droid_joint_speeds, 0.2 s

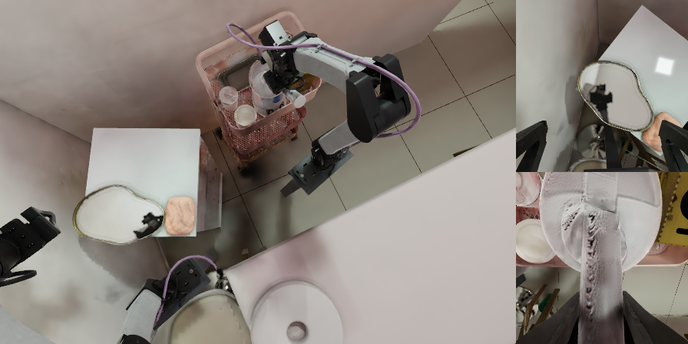R joints -6 84 50 -45 6 1, 271 -357 199, 17 -13 -98, -14 -98 10, 29. L joints 12 74 90 -80 7 12, 272 348 422, 45 -3 -89, -3 -100 1, 89. Camera 2 -3 969, 12 -14 -98, -65 -76 3

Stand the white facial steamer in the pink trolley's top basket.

[-0.01, 0.04, -0.04, 0.06, -0.01, -0.02, 1.00, 0.00, 0.00, 0.00, 0.00, 0.00, 0.00, 0.00]
